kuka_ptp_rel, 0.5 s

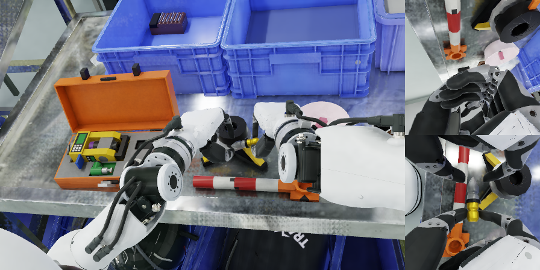R joints -124 -39 131 -113 -68 33 -19, 506 -106 136, 19 40 -90, 98 0 21, 12, tips 14 107 190, 12 151 198, -3 112 149, -21 118 147, -39 122 154. L joints -56 -3 -45 -101 -83 58 -86, 508 -65 135, 19 -71 -67, 96 1 26, 21, tips 74 112 179, 67 160 185, 66 116 142, 83 113 134, 100 129 128. Camera 3 -176 721, 66 21 -72, 10 -98 -19

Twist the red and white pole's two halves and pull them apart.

R: PTP_REL {A1 8.10, A2 -24.49, A3 0.58, A4 7.41, A5 2.76, A6 -28.51, A7 18.34}
R: GRIP(0.0)
L: PTP_REL {A1 -4.00, A2 -8.88, A3 0.76, A4 24.59, A5 7.83, A6 -13.66, A7 -3.40}
L: GRIP(34.0)
L: SET_thumb({thumb_x 0.0, thumb_y -2.3, thumb_z 0.7})
L: SET_index({index_x 0.0, index_y 2.7, index_z 0.7})
